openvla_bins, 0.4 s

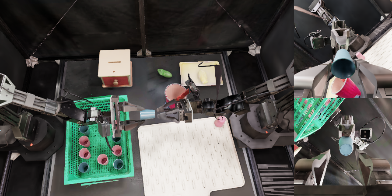R 47 52 809, -100 5 2, 0 31 -95, 52. L -18 61 801, 100 -4 0, 3 95 32, 38. Camera 968, -2 -44 -90

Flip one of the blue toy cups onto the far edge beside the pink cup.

128 128 129 128 128 128 255 128 128 128 128 128 128 148
